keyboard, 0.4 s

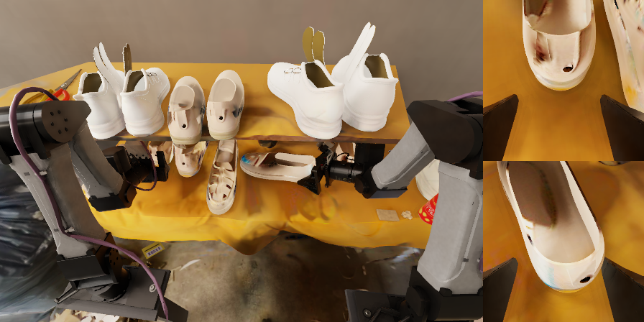R 187 578 443, -78 33 53, 56 1 83, 87. L -327 580 489, 9 40 91, 100 -1 -9, 86. Camera 609, -3 76 65, 100 4 0

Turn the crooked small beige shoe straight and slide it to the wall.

R> a11 f3 w8 q3 l1 x4 L> a34 f3 s83 k9 e2 j1
